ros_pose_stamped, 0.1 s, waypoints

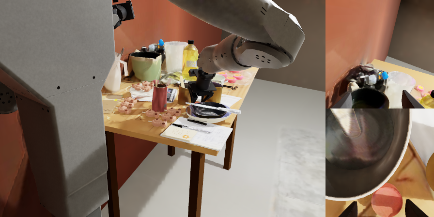R 574 -104 30, 20 31 -93, 83 -56 -1, 45. L 494 223 392, 87 49 8, 46 -86 20, 48. Camera -379 -664 475, 72 57 -40, 62 -78 1
right_pose: {position: {x: 0.5741, y: -0.1044, z: 0.0302}, orientation: {x: -0.868, y: -0.459, z: -0.167, w: 0.093}}
right_gripper: {position: 0.0448}
left_pose: {position: {x: 0.4936, y: 0.2232, z: 0.3918}, orientation: {x: -0.635, y: -0.235, z: -0.727, w: 0.115}}
left_gripper: {position: 0.0482}

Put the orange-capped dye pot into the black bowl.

right_pose: {position: {x: 0.5786, y: -0.1000, z: 0.0215}, orientation: {x: -0.868, y: -0.459, z: -0.167, w: 0.088}}
right_gripper: {position: 0.0454}
left_pose: {position: {x: 0.4935, y: 0.2230, z: 0.3925}, orientation: {x: -0.635, y: -0.234, z: -0.728, w: 0.114}}
left_gripper: {position: 0.0500}
